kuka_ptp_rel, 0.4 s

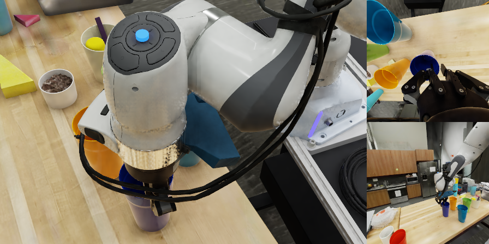R joints 9 -10 17 -153 -4 143 28, 369 161 143, 0 -8 -100, 0 100 -8, 29. Camera 435 490 732, -21 -60 -77, -94 33 0

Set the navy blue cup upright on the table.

PTP_REL {A1 0.98, A2 -7.68, A3 -0.94, A4 3.11, A5 3.10, A6 -10.56, A7 -2.87}
GRIP(32.3)
